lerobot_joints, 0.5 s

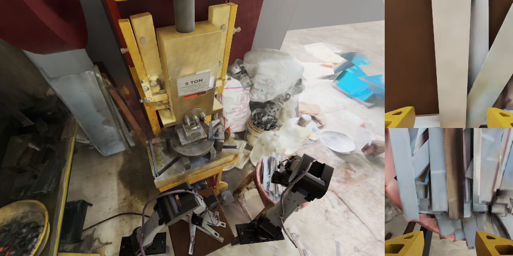R joints -44 115 57 -28 1 -18, 236 -503 652, 5 -5 -100, -43 -90 2, 38. L joints -67 128 52 -14 0 45, 119 -1 577, 0 -1 -100, -92 38 0, 53. Camera -64 29 1603, 64 -4 -77, -9 -100 -3
{"right_j1.pos": -44.2, "right_j2.pos": 115.3, "right_j3.pos": 56.8, "right_j4.pos": -27.6, "right_j5.pos": 0.6, "right_j6.pos": -18.5, "right_grip.pos": 41, "left_j1.pos": -67.2, "left_j2.pos": 127.8, "left_j3.pos": 51.7, "left_j4.pos": -13.9, "left_j5.pos": 0.5, "left_j6.pos": 45.4, "left_grip.pos": 57}

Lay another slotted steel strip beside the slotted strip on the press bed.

{"right_j1.pos": -44.2, "right_j2.pos": 115.3, "right_j3.pos": 56.8, "right_j4.pos": -27.6, "right_j5.pos": 0.6, "right_j6.pos": -18.5, "right_grip.pos": 41, "left_j1.pos": -67.1, "left_j2.pos": 130.8, "left_j3.pos": 53.2, "left_j4.pos": -13.8, "left_j5.pos": 0.7, "left_j6.pos": 45.0, "left_grip.pos": 57}
